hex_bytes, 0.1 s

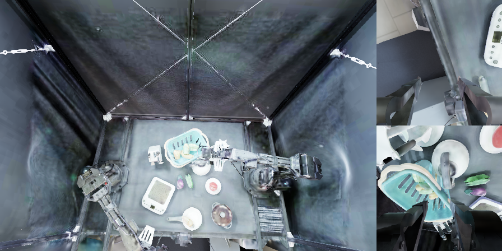R 134 1016 295, -44 87 20, -10 17 -98, 33. L -190 1072 -107, -2 100 3, 36 -2 93, 48. Camera 1232, 2 90 44, 100 -2 0

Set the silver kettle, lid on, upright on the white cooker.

82A8138637D98407597F98037FB7FF8008008003F2
